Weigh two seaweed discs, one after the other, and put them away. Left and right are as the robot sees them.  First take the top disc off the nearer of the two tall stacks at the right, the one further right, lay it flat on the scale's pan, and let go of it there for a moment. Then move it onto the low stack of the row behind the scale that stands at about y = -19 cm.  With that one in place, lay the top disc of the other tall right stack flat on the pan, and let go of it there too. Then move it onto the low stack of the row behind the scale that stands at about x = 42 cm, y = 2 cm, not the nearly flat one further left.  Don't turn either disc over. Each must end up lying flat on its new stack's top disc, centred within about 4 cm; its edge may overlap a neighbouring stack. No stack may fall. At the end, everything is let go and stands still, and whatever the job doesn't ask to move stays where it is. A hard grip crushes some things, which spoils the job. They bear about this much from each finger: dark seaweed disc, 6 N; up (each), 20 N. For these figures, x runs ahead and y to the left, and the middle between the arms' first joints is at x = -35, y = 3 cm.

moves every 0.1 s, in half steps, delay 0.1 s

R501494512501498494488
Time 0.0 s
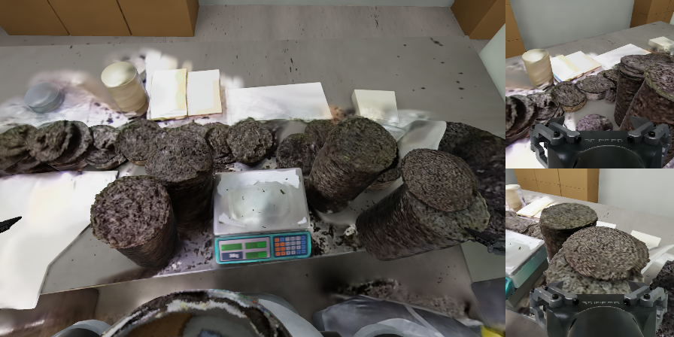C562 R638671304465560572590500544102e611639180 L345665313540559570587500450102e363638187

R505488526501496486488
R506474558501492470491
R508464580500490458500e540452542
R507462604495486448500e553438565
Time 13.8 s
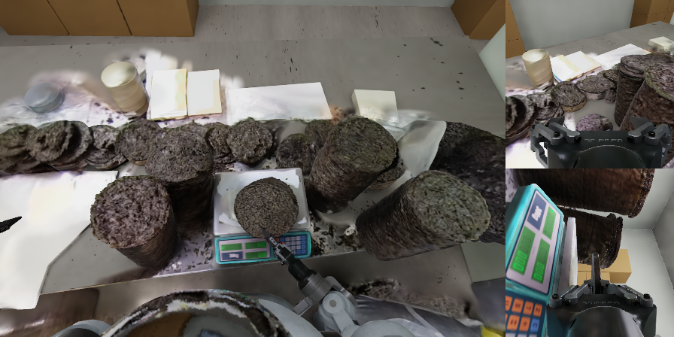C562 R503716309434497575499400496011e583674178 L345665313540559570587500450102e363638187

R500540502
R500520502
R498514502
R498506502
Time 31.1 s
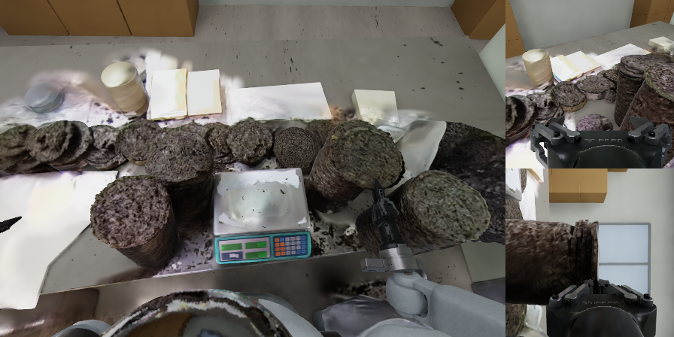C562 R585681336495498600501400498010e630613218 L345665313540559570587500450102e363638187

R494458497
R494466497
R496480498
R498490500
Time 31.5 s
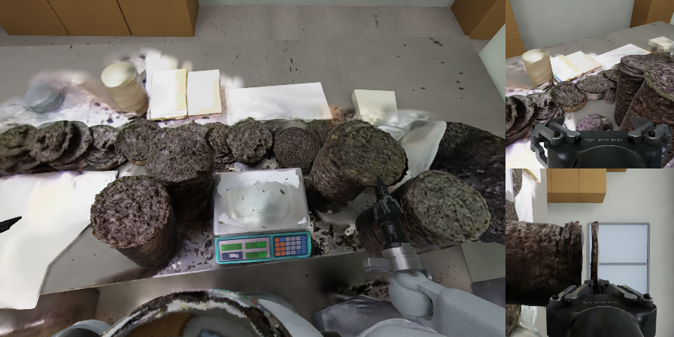C562 R584676335496498600500400498010e629611213 L345665313540559570587500450102e363638187

R498494500
R498494500
R498496500
R496496500
R498496500
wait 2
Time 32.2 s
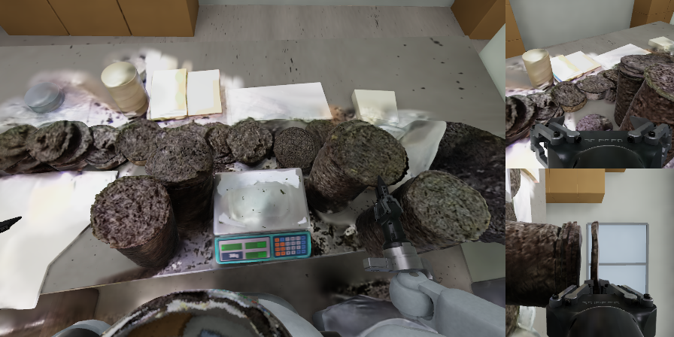C562 R584675336496498600501400498009e629610212 L345665313540559570587500450102e363638187

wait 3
R485498493500496500500
R471498489500492500500
R441500478500484500500
R418500468500478500500
R397500456498472502500
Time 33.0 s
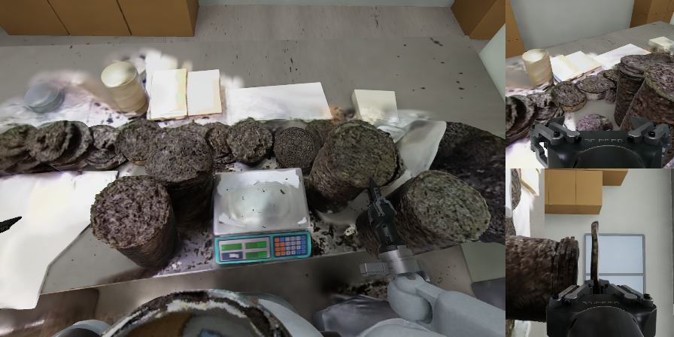C562 R575673333486496599500400496009e629610213 L345665313540559570587500450102e363638187

R382498450496468502500
R382502444496468500500
R385502439498470500500e505498526
R387508435496470502500e506506536
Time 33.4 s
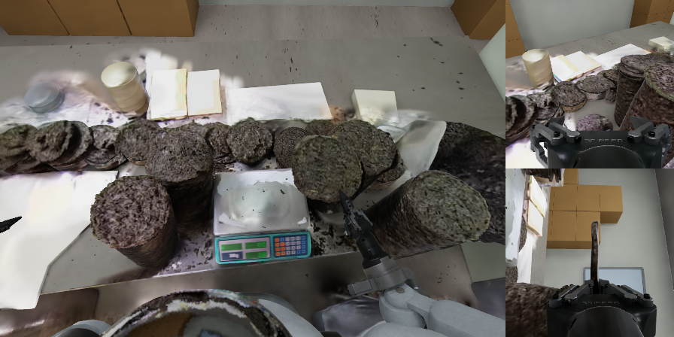C562 R554672324467496594501400496009e629609213 L345665313540559570587500450102e363638187

R387508433498470502500
R400530448498476500500
R410552461496482500500
R425586477496488500500
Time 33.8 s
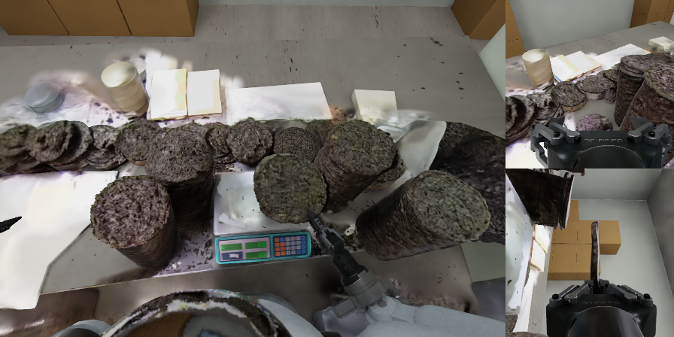C562 R531674311448496585502400496009e631613222 L345665313540559570587500450102e363638187

R439610490498492500500
R456626498498494500500
R468630501e470610543
R484628502e469598513
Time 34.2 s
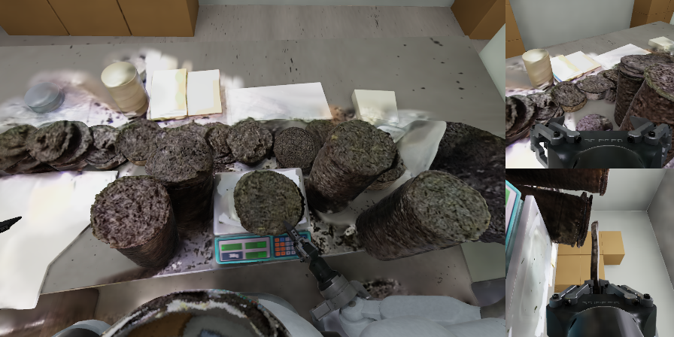C562 R518693309443496582503400497009e628634241 L345665313540559570587500450102e363638187

R496624502
R502606502
R502588502
R502560502e484536486
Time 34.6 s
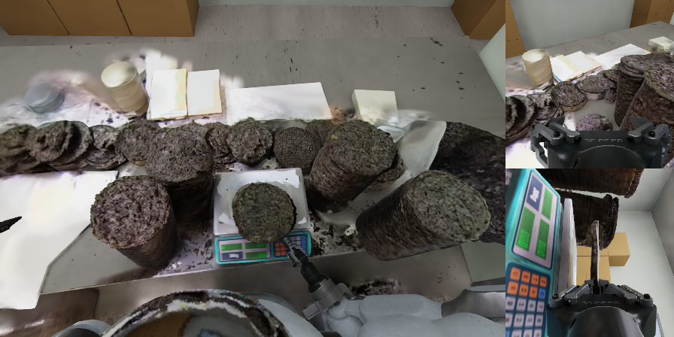C562 R515717309442496581503400497009e621653245 L345665313540559570587500450102e363638187

R502540502e492524479
R506524501
R502516500
R500508500
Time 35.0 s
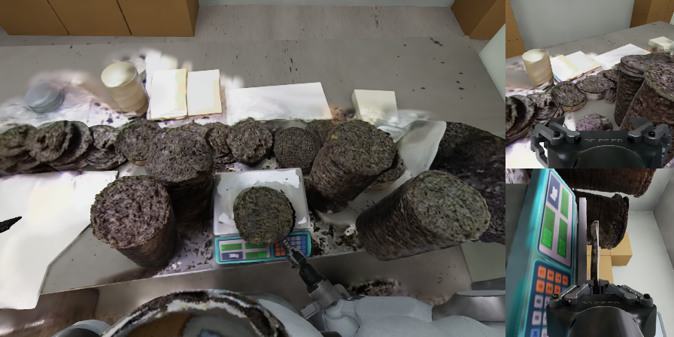C562 R515724309442497582503400498009e619658243 L345665313540559570587500450102e363638187

R500504500
hold
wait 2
R502504500498498498521
R502504500496498496521
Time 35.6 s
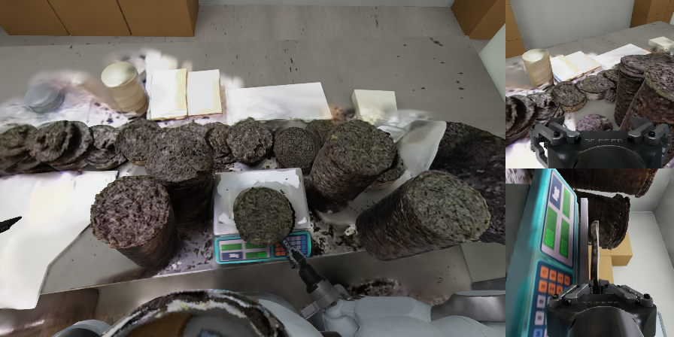C562 R515725309442497581502400498012e619658243 L345665313540559570587500450102e363638187

R502502502498502496515
R498500500498504498500
R496502502496506500500
R496500504498506500500e498510480
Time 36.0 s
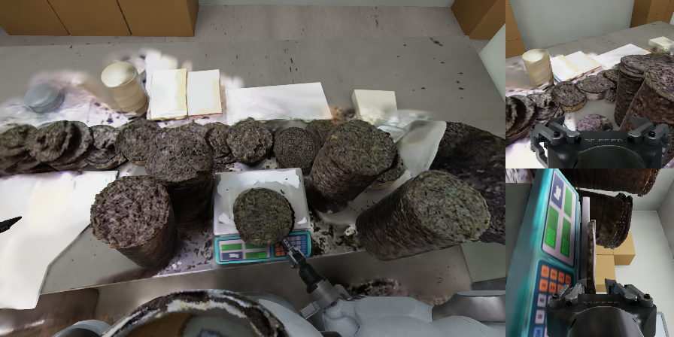C562 R515725310443499582501400499030e619658243 L345665313540559570587500450102e363638187

R496500502e498508480
hold
hold
hold
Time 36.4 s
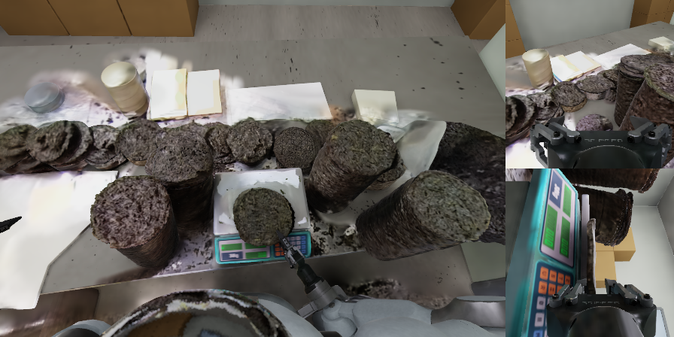C562 R515725310445499584501400499030e619659240 L345665313540559570587500450102e363638187

hold
hold
hold
hold
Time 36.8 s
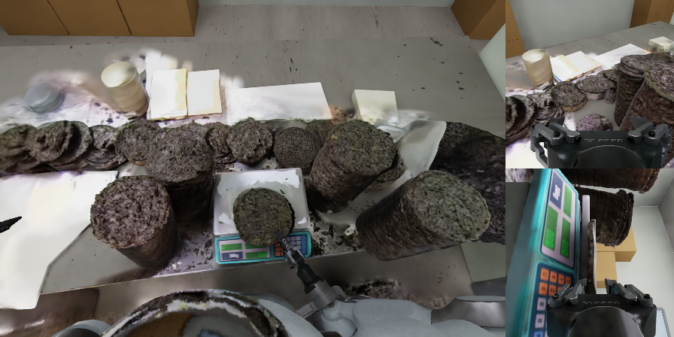C562 R515725310445499583501400500030e619659240 L345665313540559570587500450102e363638187

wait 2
R500502500500500500480
R500504500502500500480
R500506500502500502486
R500508500
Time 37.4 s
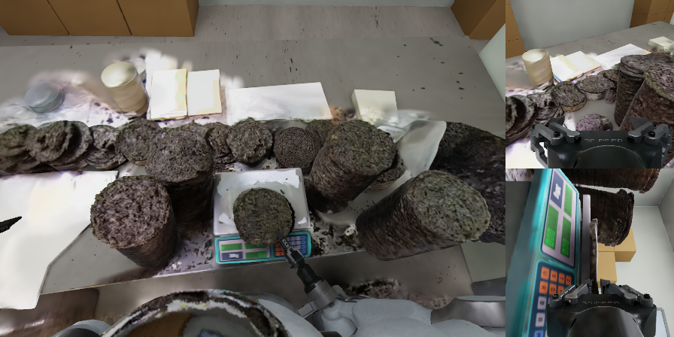C562 R515726310445499583501400499012e619660240 L345665313540559570587500450102e363638187

R500508500502502502500e494514482
R502506500e494512481
R500498502
R501488506
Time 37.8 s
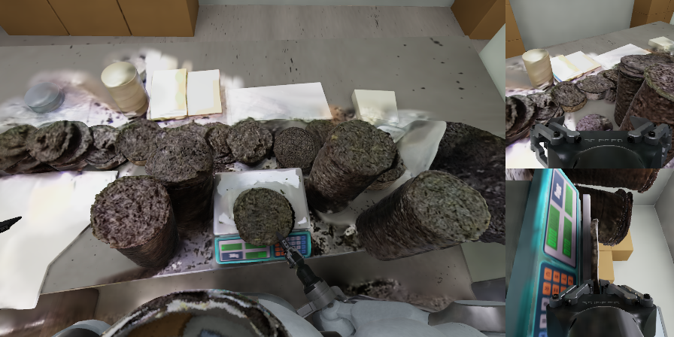C562 R515726310445497584502400498010e618662238 L345665313540559570587500450102e363638187

R498470522500500498500
R498460536498500498500
R493448565494502497500e516474494
R488448584491502493500e514476495
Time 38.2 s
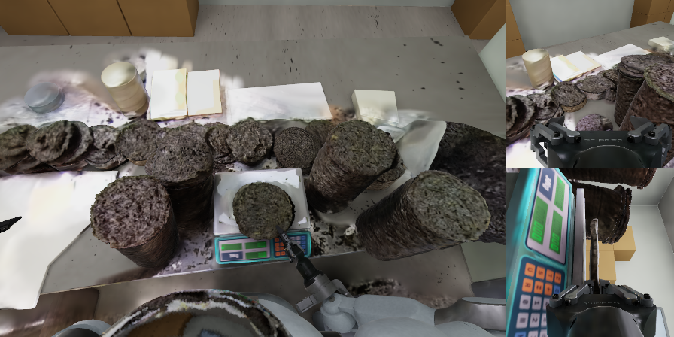C562 R514722316445501584500400501010e620658239 L345665313540559570587500450102e363638187

R485440606489504493500
R482446618487504491500
R479440625487504491500
R476444623487504491500e488512535
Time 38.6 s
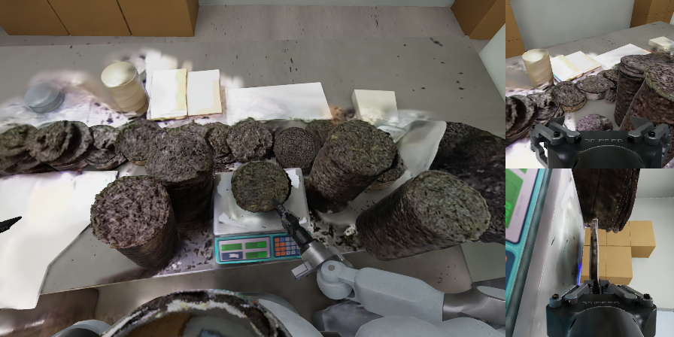C562 R512714338448515584492401512010e621654243 L345665313540559570587500450102e363638187

R474444623487504493500e480524538
R478450623485504493500
R480466623483502492500
R485480624481500490500
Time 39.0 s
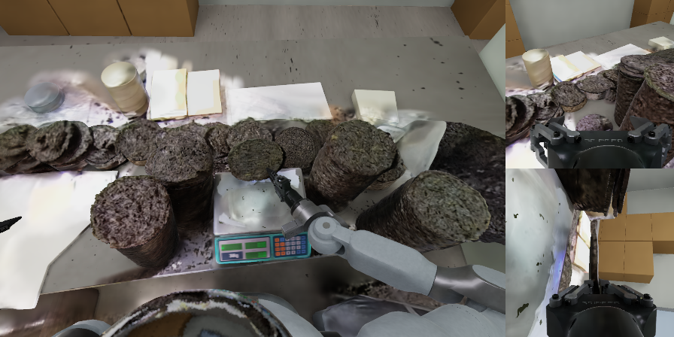C562 R507706362452530582486405526010e617657253 L345665313540559570587500450102e363638187

R488500624477498488500e452522579
R492508623477498488500e442522582
R494516623475500489500
R494520623475500487500
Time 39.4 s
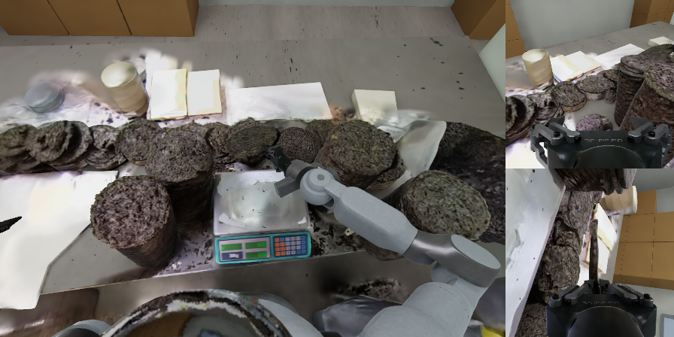C562 R504708385453549574476413543010e607659271 L345665313540559570587500450102e363638187

R494518623476500486500
R494524617475500487500
R496532597479500488500e411494577
R500536580485500491500e418498559
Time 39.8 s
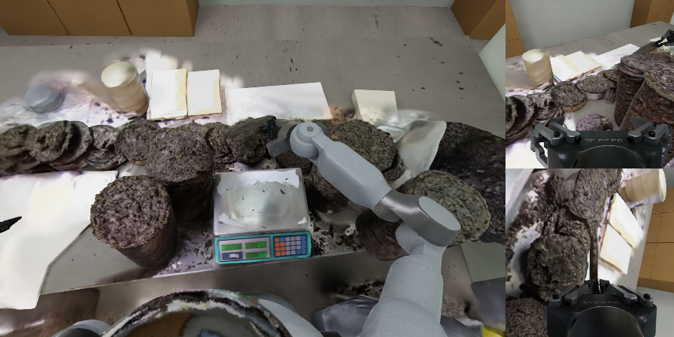C562 R502713407457566562467425557010e592657290 L345665313540559570587500450102e363638187

R503546550489502495500
R505546532494504497500
R501542512
R500532504
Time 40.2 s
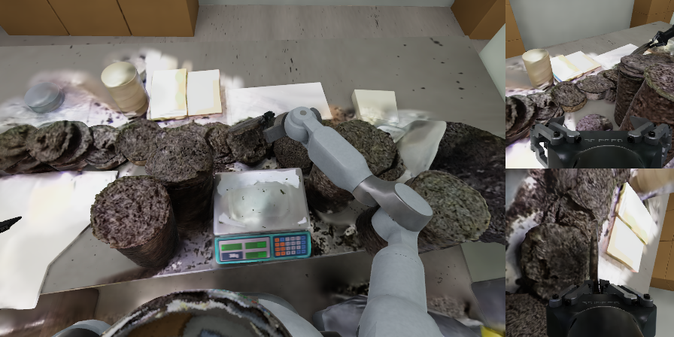C562 R502721416460571558465430562010e581657297 L345665313540559570587500450102e363638187

R500522500
R498516498
R498508498
R498506500
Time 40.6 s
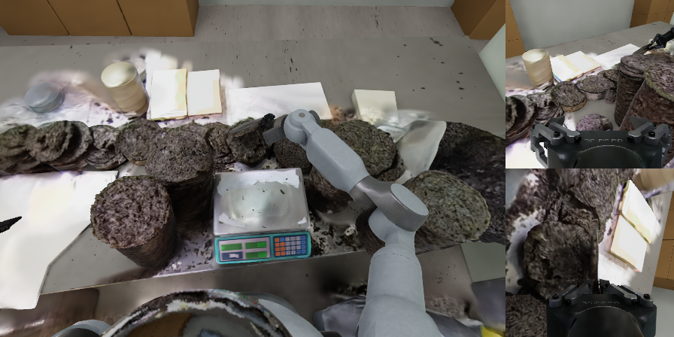C562 R502724417460571558465430562010e580658298 L345665313540559570587500450102e363638187

R498504500
hold
R498502498
R498502498
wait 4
R494506505500500500540
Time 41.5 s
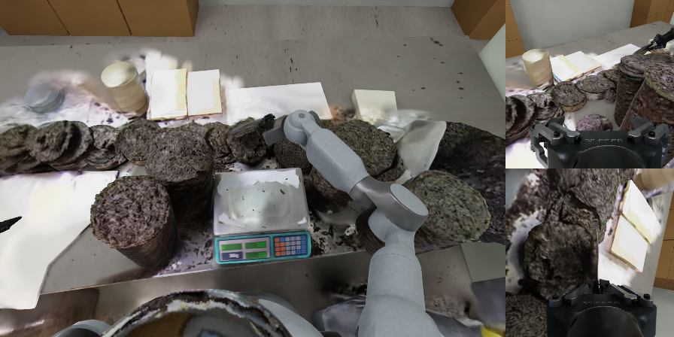C562 R502724416460571558465430562010e579658298 L345665313540559570587500450102e363638187

R491514511500500500540
R500534502498498484540
R513548493495498468540
R509548489495498468538
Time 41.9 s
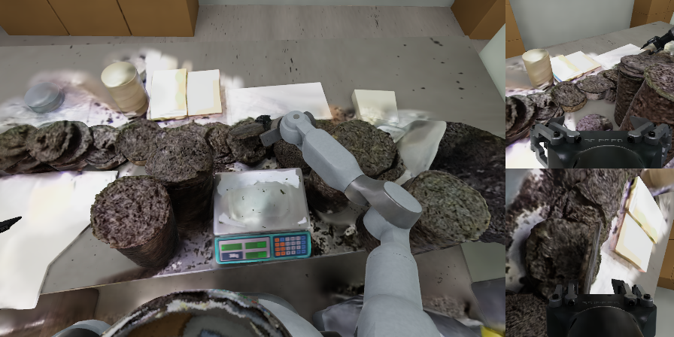C562 R502729417466575557459434563058e576658299 L345665313540559570587500450102e363638187

R507546493497498470525
R512550495495500474511
R506546497496500478500
R506544503498500482500
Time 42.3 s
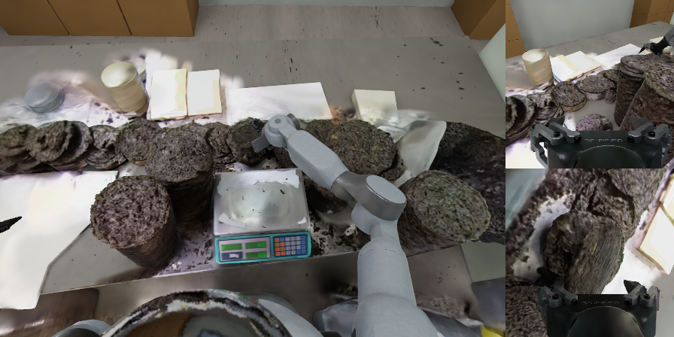C562 R503739415480582554446445563089e568657303 L345665313540559570587500450102e363638187

R505544506499500486500
R505544508499502490500
R503544508499502492500
R501544510
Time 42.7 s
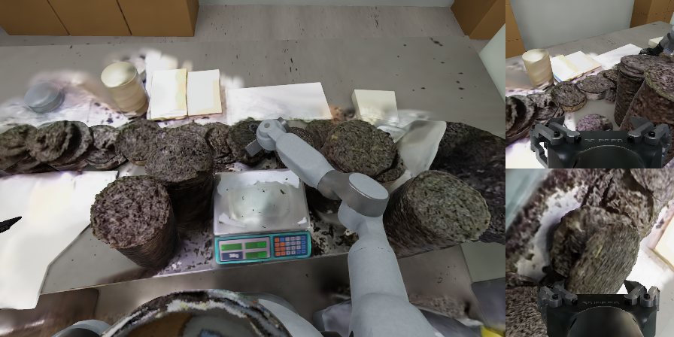C562 R502748416488583554441450564090e560658305 L345665313540559570587500450102e363638187

R499544512
R505526506
R508508499
R509486491
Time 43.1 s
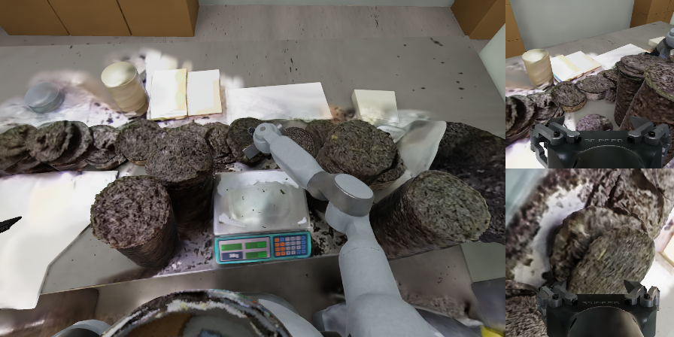C562 R501754418489583554441451564090e555659305 L345665313540559570587500450102e363638187

R510472483
R508458477
R505448473
R504424478
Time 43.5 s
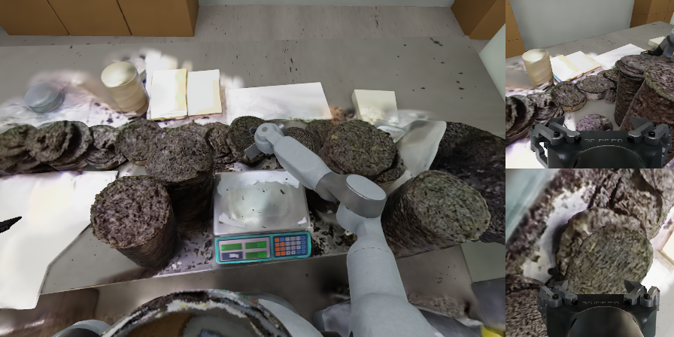C562 R503748414490584554441452564090e562658304 L345665313540559570587500450102e363638187

R502406482
R501404488
R501416488
R501444490
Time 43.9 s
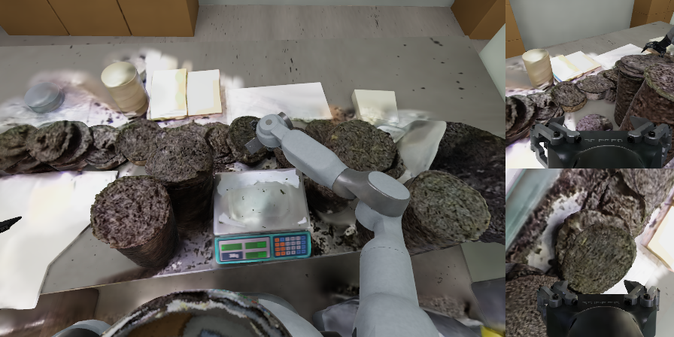C562 R504732410490584554441451564090e571653304 L345665313540559570587500450102e363638187

R502460496
R504482498
R504492502
R504498500
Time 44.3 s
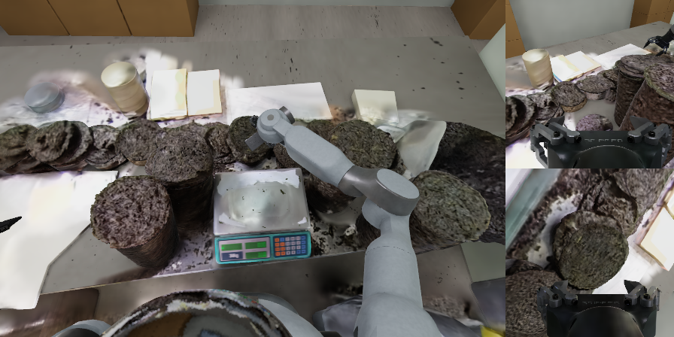C562 R504726409489583554441451564090e574651304 L345665313540559570587500450102e363638187

R504500500
R504500500
hold
hold
